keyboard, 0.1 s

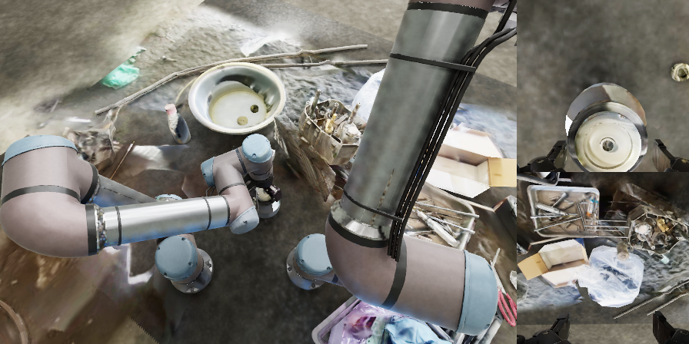R 413 328 467, 26 88 40, -82 -2 57, 87. L 3 916 431, 7 100 7, -70 1 72, 88. Camera 1037, -2 87 48, 100 2 0

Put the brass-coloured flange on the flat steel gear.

L> a4 r14 w15 q2 x16
